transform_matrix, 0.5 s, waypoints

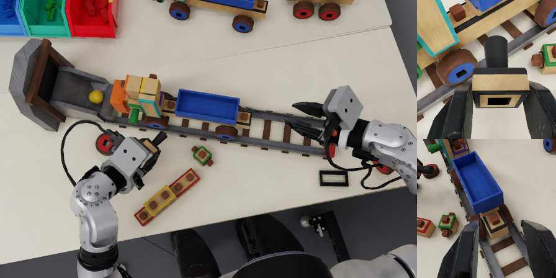R 302 -123 204, 56 72 -41, 74 -66 -14, 31. L 308 151 109, 55 -60 -58, -78 -61 -11, 31. Camera 138 62 822, 23 -4 -97, -17 -98 0
right matrix: 0.370 0.739 0.563 0.302 0.228 -0.659 0.716 -0.123 0.901 -0.137 -0.413 0.204; gripper: 0.031
left matrix: 0.286 -0.784 0.551 0.308 -0.510 -0.611 -0.605 0.151 0.811 -0.108 -0.575 0.109; gripper: 0.031

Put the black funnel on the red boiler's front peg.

right matrix: 0.531 0.788 0.311 0.295 0.007 -0.372 0.928 -0.102 0.848 -0.490 -0.203 0.201; gripper: 0.030
left matrix: -0.229 -0.764 0.603 0.301 -0.443 -0.469 -0.764 0.073 0.867 -0.442 -0.231 0.198; gripper: 0.000
